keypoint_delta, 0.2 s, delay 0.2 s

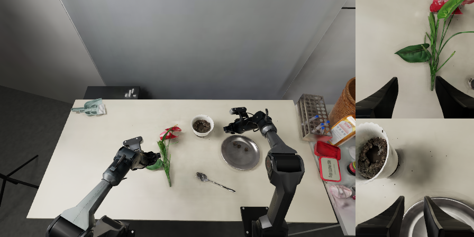R 253 897 539, -40 87 30, 90 31 29, 26. L -152 829 340, 11 94 31, 96 -18 21, 53. Camera 1001, -1 83 56, 100 2 0

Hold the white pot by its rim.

R479512525449435532443470519 L587542540467528434475501427
